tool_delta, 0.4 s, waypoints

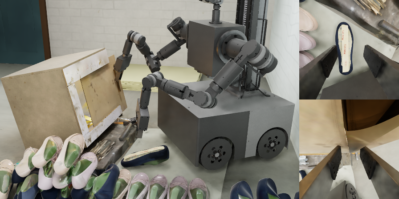R -203 641 2159, -30 95 10, 31 0 95, 34. L -54 774 1624, -15 96 22, -11 -23 97, 49. Camera 909, 0 34 94, 100 0 0

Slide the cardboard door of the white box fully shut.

R500475500500500500499 L500500500500500500501
